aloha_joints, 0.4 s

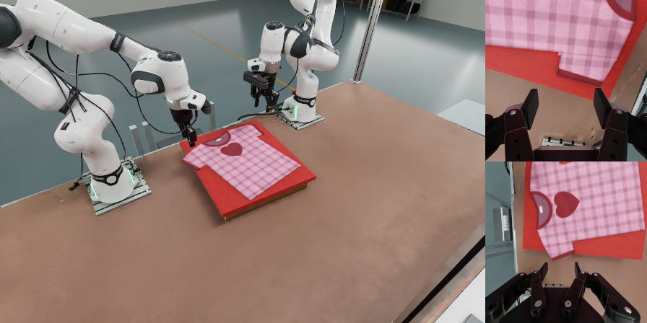R joints 51 -40 19 -166 23 128 -35, 99 -216 215, -7 10 -99, 100 -4 -8, 64. L joints -57 -34 -20 -160 -18 131 13, 75 166 225, -2 -11 -99, -97 -23 5, 63. Camera 962 -546 878, -63 43 -65, 56 83 0
[-1.003, -0.590, -0.341, -2.797, -0.321, 2.285, 0.228, 0.72, 0.891, -0.703, 0.337, -2.891, 0.398, 2.236, -0.617, 0.72]

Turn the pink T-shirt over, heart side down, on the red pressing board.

[-1.093, -0.417, -0.426, -2.746, -0.371, 2.432, 0.262, 0.67, 0.996, -0.582, 0.446, -2.878, 0.501, 2.370, -0.700, 0.66]
